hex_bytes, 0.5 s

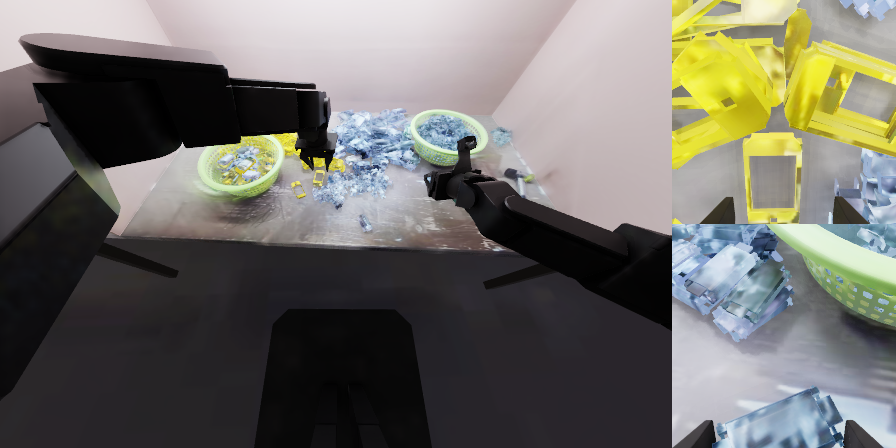R 278 391 370, -10 55 83, 99 -1 12, 52. L -48 400 421, 2 100 -1, 99 -3 -13, 41. Base. Camera 441, 0 87 49, 100 0 0

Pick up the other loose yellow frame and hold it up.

69468E5B3A2F74865BB2B7F87FE9277F07E9828945800800800
